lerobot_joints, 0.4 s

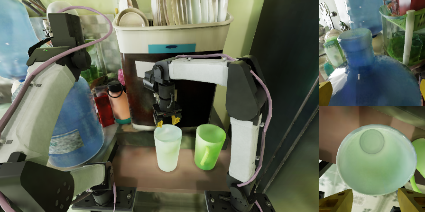R joints 49 101 93 -80 3 30, 224 13 180, 7 0 -100, 32 -95 2, 49. L joints 7 48 74 -37 -45 -2, 210 375 450, 60 79 -14, 78 -62 -10, 94. Camera -259 1 559, 85 8 -52, 7 -100 -3
{"right_j1.pos": 49.0, "right_j2.pos": 100.9, "right_j3.pos": 93.5, "right_j4.pos": -79.8, "right_j5.pos": 3.0, "right_j6.pos": 29.8, "right_grip.pos": 52, "left_j1.pos": 7.3, "left_j2.pos": 47.9, "left_j3.pos": 73.7, "left_j4.pos": -36.9, "left_j5.pos": -44.7, "left_j6.pos": -2.0, "left_grip.pos": 100}

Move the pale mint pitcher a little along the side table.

{"right_j1.pos": 53.3, "right_j2.pos": 110.0, "right_j3.pos": 100.2, "right_j4.pos": -81.2, "right_j5.pos": -0.3, "right_j6.pos": 33.4, "right_grip.pos": 51, "left_j1.pos": 19.2, "left_j2.pos": 47.5, "left_j3.pos": 66.1, "left_j4.pos": -19.1, "left_j5.pos": -39.1, "left_j6.pos": -0.1, "left_grip.pos": 100}
